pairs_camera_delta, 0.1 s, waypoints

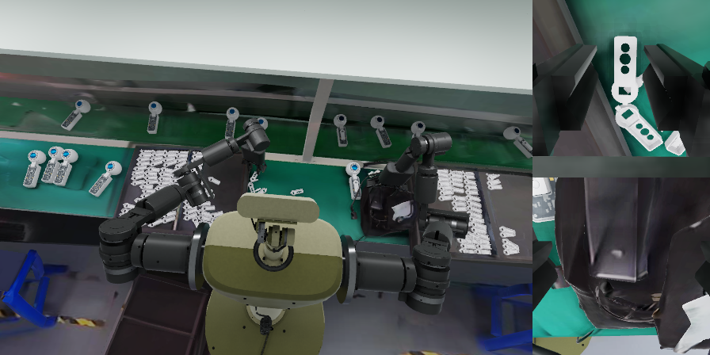R 467 62 1274, -1 47 88, 99 11 -4, 78. L -52 -34 1388, 0 42 91, 92 36 -17, 28. Camera 1249, 2 -48 -88

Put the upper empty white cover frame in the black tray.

R: position x=+0 y=-1 z=+0 rotation rx=+0.0 ry=+0.1 rz=+0.0 | L: position x=+5 y=+7 z=+13 rotation rx=-1.7 ry=+0.0 rz=+0.1 grip=-1
